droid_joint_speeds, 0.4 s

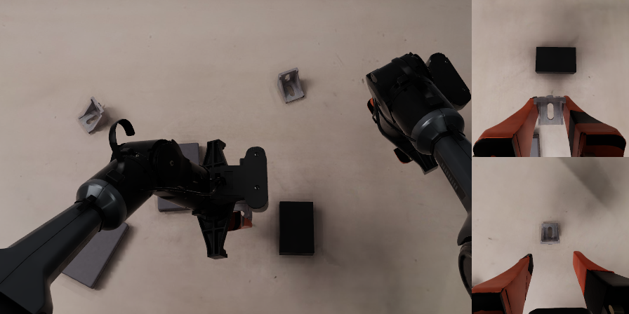R joints 16 119 -87 -19 62 88, 416 -250 86, 12 -26 -96, -92 -40 -1, 57. L joints -34 111 -71 -38 45 83, 301 -6 78, 0 -49 -87, -100 -1 0, 35. Camera 60 5 899, 37 0 -93, -1 -100 0

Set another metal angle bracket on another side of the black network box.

[-0.01, 0.04, 0.01, -0.08, -0.01, 0.01, 0.44, -0.02, 0.02, 0.01, -0.03, 0.03, 0.08, 1.00]
